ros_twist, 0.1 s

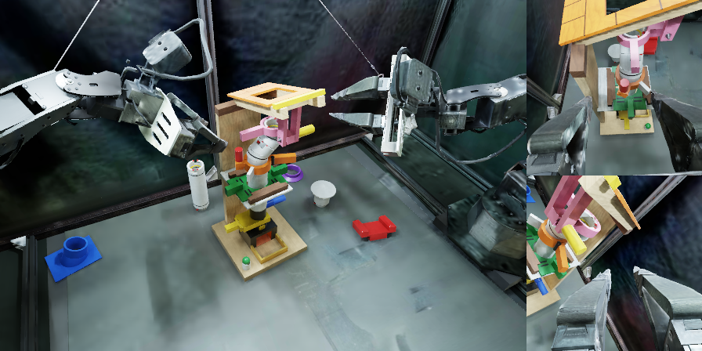R 192 -142 317, 72 65 -23, 61 -44 66, 22. L 234 64 296, 10 -83 -55, -99 -12 1, 61. Camera -225 189 633, 67 -32 -67, -42 -91 1

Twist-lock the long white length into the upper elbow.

right_twist: {linear: {x: 0.006, y: 0.011, z: -0.020}, angular: {x: 0.56, y: 0.73, z: 0.29}}
right_gripper: {position: 0.023}
left_twist: {linear: {x: 0.089, y: 0.074, z: -0.090}, angular: {x: 0.27, y: -0.14, z: 0.53}}
left_gripper: {position: 0.061}
